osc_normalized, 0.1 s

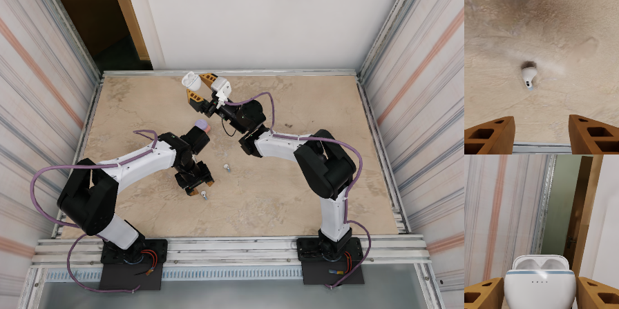R 398 99 323, 52 78 35, 78 -60 16, 49. L 188 96 70, -11 -27 -96, 46 -87 19, 36. Camera -174 0 939, 49 0 -87, -1 -100 0

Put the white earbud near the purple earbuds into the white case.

[-0.005, 0.005, 0.000, 0.000, 0.000, 0.000, 0.83, 0.007, 0.006, -0.044, 0.026, 0.035, 0.001, 0.22]
